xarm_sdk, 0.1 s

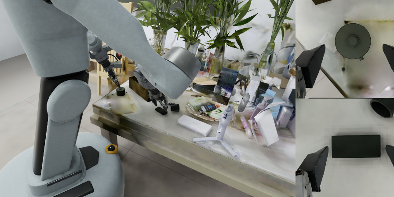R 422 -28 29, 36 11 -93, 25 -97 -1, 73. L 292 255 74, 38 -7 -92, -18 -98 0, 74. Camera -49 -720 631, 41 73 -54, 87 -49 0
right.set_servo_cartesian([421.9, -28.0, 29.4, -179.3, -22.0, 14.4])
right.set_gripper_position(628)
left.set_servo_cartesian([292.1, 254.6, 74.4, 179.8, -22.8, -10.3])
left.set_gripper_position(637)

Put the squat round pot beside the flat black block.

right.set_servo_cartesian([427.8, -52.2, 51.7, -179.7, -22.5, 15.1])
right.set_gripper_position(632)
left.set_servo_cartesian([293.3, 254.9, 70.8, 179.9, -22.8, -10.3])
left.set_gripper_position(640)
